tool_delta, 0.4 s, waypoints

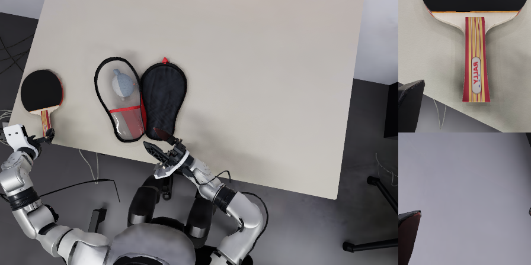R -127 695 79, -76 -26 59, -13 -83 -54, 84. L -526 837 106, -17 74 65, 97 -1 26, 84. Camera 905, 0 99 13, 100 0 0

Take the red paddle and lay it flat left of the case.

R500501500501500500501 L504499497501502499501
